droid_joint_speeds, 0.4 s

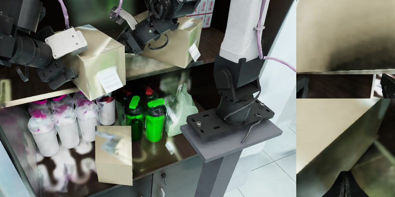R joints 10 96 36 12 -39 -32, 335 -144 514, 41 71 -57, 85 -52 -4, 0. L joints -48 98 39 24 -4 43, 296 -1 521, 59 -55 -59, -78 -22 -58, 85. Camera -287 29 830, 72 -33 -61, -40 -92 3

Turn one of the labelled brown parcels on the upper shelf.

[0.06, -0.01, -0.01, -0.01, -0.11, 0.02, 1.00, -0.02, 0.00, 0.04, 0.10, 0.07, 0.00, 0.06]
